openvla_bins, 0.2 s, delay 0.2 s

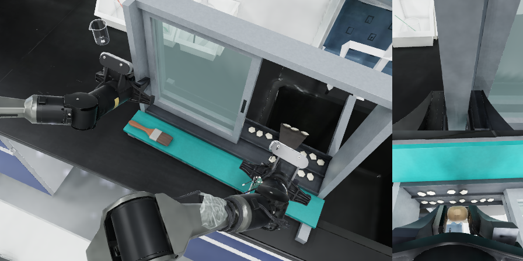R 189 102 769, 29 -14 95, -87 -45 20, 26. L -149 -135 847, 42 -45 79, 88 42 -23, 15. Camera 817, 4 -54 -84

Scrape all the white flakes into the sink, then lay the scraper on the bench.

132 115 121 107 118 133 0 128 128 128 128 128 128 0
